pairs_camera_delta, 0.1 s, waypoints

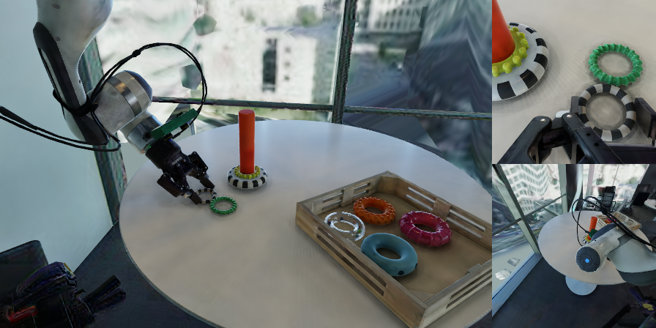R -102 71 805, 70 72 3, -42 44 -79, 59. Camera 458, 0 -88 -48

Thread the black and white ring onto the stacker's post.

position x=-5 y=-64 z=-21 rotation rx=-0.8 ry=+1.4 rz=+1.0 grip=-39
